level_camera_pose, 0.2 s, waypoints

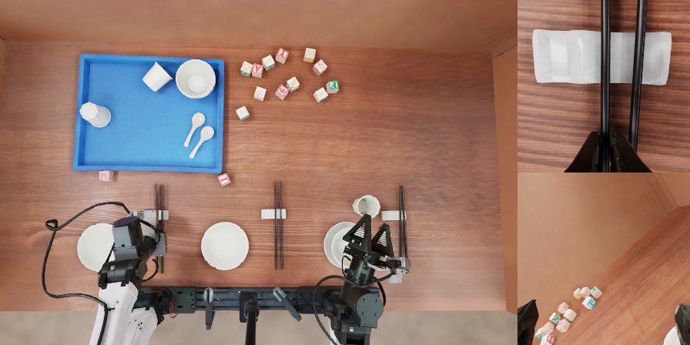R 305 739 -67, 35 -1 94, 73 63 -26, 91. L -280 921 -105, -1 97 25, 100 1 2, 7. Camera 940, 3 100 8, 100 -3 0
R576685233535499594573563474091 L430730224499597525600501502007

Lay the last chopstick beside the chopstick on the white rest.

L430731223500597525600500502019
